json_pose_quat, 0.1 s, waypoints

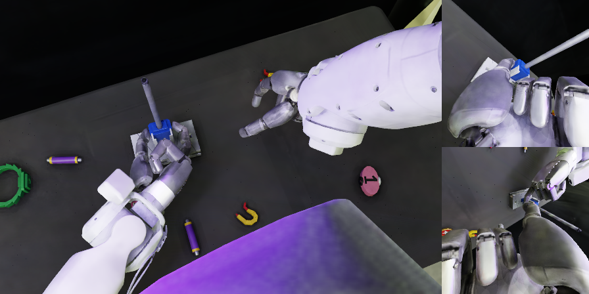R 456 -146 147, 5 57 -82, -66 63 41, 72, tips -39 -54 204, -36 -137 202, -14 -76 99, 6 -79 90, 22 -88 79. L 525 19 98, 99 -12 2, -12 -99 -1, 40, tips -48 72 198, -44 122 198, -18 73 100, 1 74 93, 22 80 85. Camera 187 29 789, 35 -14 -93, -37 -93 0
{"right": {"position": [0.456, -0.146, 0.147], "rotation": [0.127, -0.332, 0.894, 0.274], "gripper": 0.072, "thumb": [-0.039, -0.054, 0.204], "index": [-0.036, -0.137, 0.202], "middle": [-0.014, -0.076, 0.099], "ring": [0.006, -0.079, 0.090], "little": [0.022, -0.088, 0.079]}, "left": {"position": [0.525, 0.019, 0.098], "rotation": [0.038, 0.699, -0.044, 0.713], "gripper": 0.040, "thumb": [-0.048, 0.072, 0.198], "index": [-0.044, 0.122, 0.198], "middle": [-0.018, 0.073, 0.100], "ring": [0.001, 0.074, 0.093], "little": [0.022, 0.080, 0.085]}}

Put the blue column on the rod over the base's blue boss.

{"right": {"position": [0.456, -0.145, 0.147], "gripper": 0.074, "thumb": [-0.038, -0.055, 0.204]}, "left": {"position": [0.525, 0.019, 0.092], "rotation": [0.035, 0.701, -0.040, 0.711], "gripper": 0.000}}
